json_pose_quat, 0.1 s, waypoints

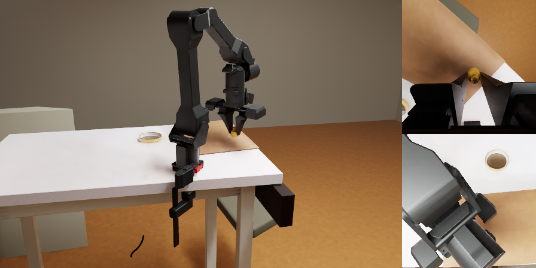R 234 -8 47, 3 0 -100, -4 -100 0, 21. Camera -785 -574 447, 78 53 -33, 56 -83 0
{"arm": {"position": [0.234, -0.008, 0.047], "rotation": [0.000, -1.000, 0.019, -0.015], "gripper": 0.021}}

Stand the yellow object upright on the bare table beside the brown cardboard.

{"arm": {"position": [0.187, -0.064, 0.047], "rotation": [-0.002, -0.986, 0.165, -0.016], "gripper": 0.015}}
